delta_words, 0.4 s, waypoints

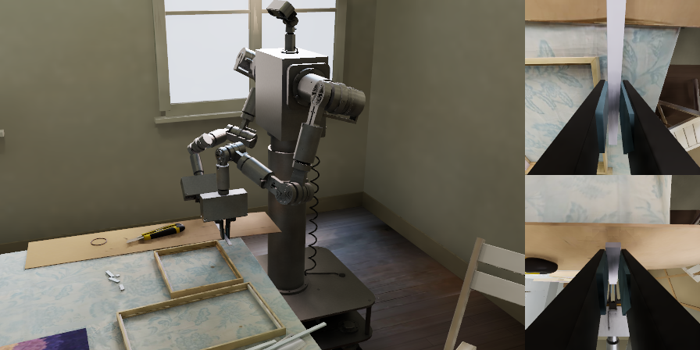R -209 826 1863, 25 65 -72, 94 0 33, 9. L -128 810 1633, 1 100 -1, 94 0 34, 9. Base. Camera 864, 0 34 94, 100 0 0

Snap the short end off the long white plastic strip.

R left 2 up 1 away 5 tipaway 0 close 9 L away 1 tipaway 0 close 9 B500500500
